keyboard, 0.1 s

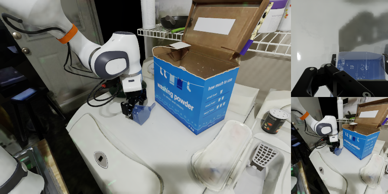R -73 432 494, 0 100 0, 59 0 81, 76. Camera 454, -4 57 82, 100 7 0

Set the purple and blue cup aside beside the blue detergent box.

> x39
